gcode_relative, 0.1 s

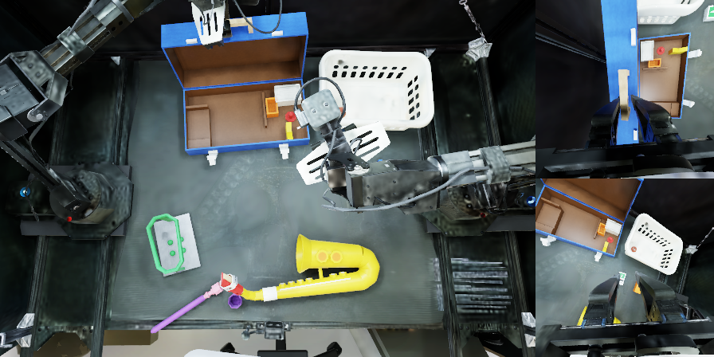R 74 -120 260, 60 -1 -80, 37 -88 29, 28. L 342 93 234, 19 -30 -93, -98 -9 -17, 17. Camera -136 -5 860, 22 2 -98, -1 -100 -2

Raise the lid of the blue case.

T1 G91 G1 X0.0 Y0.0 Z0.0 A0.0 B0.0 C0.0 S28.2
T2 G91 G1 X3.3 Y-0.1 Z-0.6 A-0.1 B0.6 C-0.2 S16.5
